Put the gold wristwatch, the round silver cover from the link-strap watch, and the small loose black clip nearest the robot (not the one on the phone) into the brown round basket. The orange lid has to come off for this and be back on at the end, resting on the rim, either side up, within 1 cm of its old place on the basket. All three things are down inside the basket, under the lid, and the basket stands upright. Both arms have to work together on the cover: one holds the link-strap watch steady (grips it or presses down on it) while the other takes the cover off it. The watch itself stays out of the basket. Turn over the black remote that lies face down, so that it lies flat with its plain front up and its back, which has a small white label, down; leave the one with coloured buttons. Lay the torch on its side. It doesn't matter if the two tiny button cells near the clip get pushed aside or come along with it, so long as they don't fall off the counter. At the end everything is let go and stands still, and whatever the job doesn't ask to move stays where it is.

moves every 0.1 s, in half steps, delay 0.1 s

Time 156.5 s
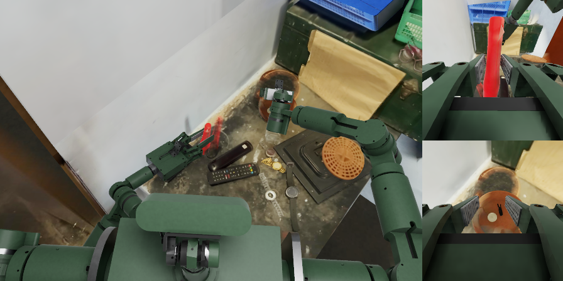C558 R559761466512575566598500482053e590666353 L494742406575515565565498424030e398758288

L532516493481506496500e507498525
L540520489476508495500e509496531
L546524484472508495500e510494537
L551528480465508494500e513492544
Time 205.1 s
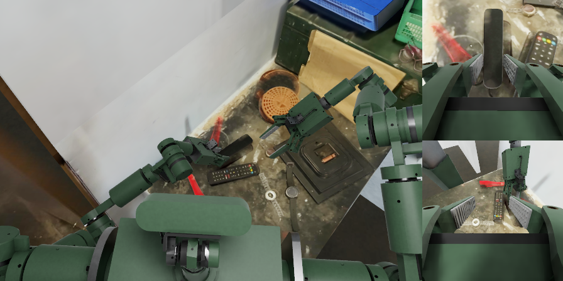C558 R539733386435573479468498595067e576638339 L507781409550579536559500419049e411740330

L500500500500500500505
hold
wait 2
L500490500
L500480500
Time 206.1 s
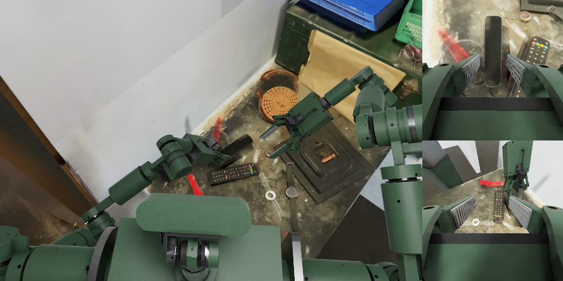C558 R539733386435573479468498595067e576638339 L507776408550579536559500419052e412738332

L500476500500498500506
L500476500500498500506
L502474501500500500509
L500474503500500500507
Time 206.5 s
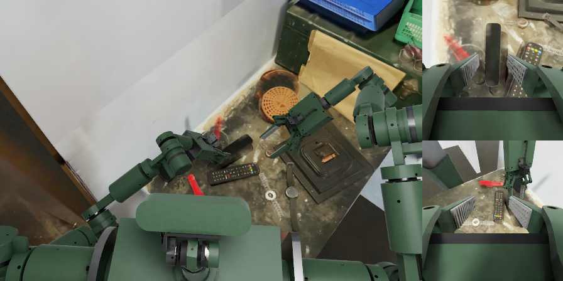C558 R539733386435573479468498595067e576638339 L507771408549579537559500419057e413736333

L500476503500500500509
L500476500500500500507
L500476500500500500509
L502476501500500500507
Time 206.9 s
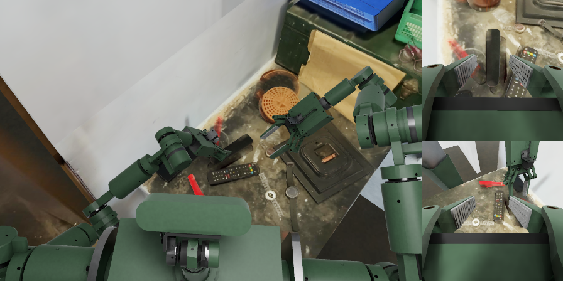C558 R539733386435573479468498595067e576638339 L507766409549579536559500419064e414735335

L502484501500500500505
L500494500
hold
hold
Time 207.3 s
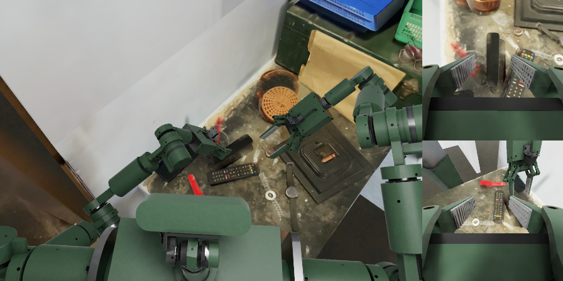C558 R539733386435573479468498595067e576638339 L507764409549579537559501419067e414733336

hold
hold
hold
hold
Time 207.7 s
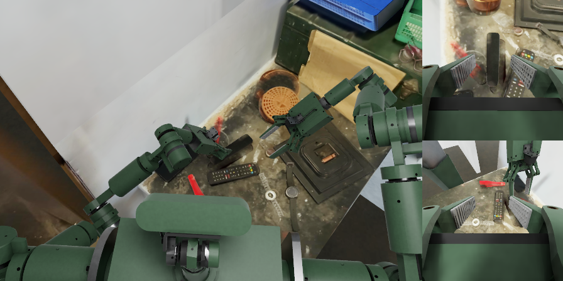C558 R539733386435573479468498595067e576638339 L507764409549579536559500419067e414733336

hold
hold
hold
hold
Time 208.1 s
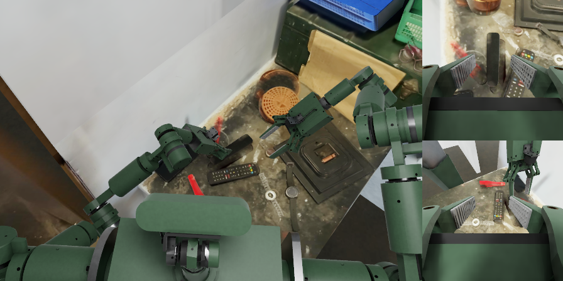C558 R539733386435573479468498595067e576638339 L507764409549579536559500419067e414733336

hold
hold
hold
hold
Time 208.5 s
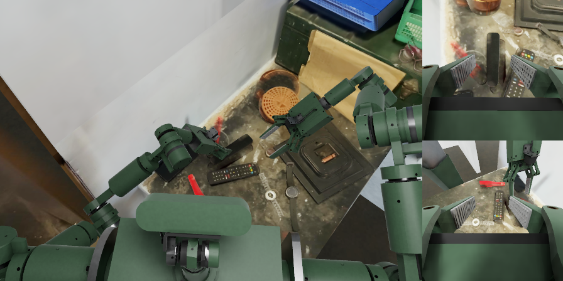C558 R539733386435573479468498595067e576638339 L507764409549579536559500419067e414733336

done
